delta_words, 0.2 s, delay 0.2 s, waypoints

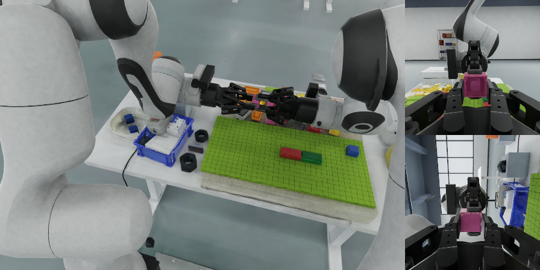R 178 514 604, -97 0 26, 0 100 0, 30. L 152 518 610, 96 0 -27, -27 0 -96, 29. Camera 679, 0 74 68, 100 0 0

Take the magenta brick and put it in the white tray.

R right 1 tipright 1 open 24 L up 1 tipaway 0 close 29
